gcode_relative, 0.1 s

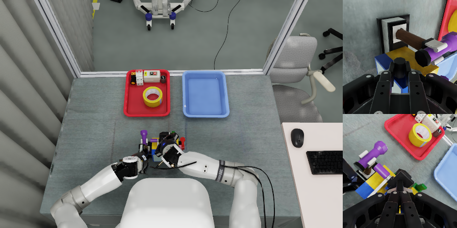R 472 13 202, 65 23 -73, 63 -70 34, 0. L 430 84 128, 57 -24 -78, 81 2 58, 19. Camera -14 -23 1292, 49 0 -87, 1 -100 0

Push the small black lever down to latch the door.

T1 G91 G1 X7.2 Y3.1 Z0.3 A0.0 B0.7 C0.0 S0.0
T2 G91 G1 X0.0 Y0.0 Z0.0 A0.0 B0.0 C0.0 S15.7
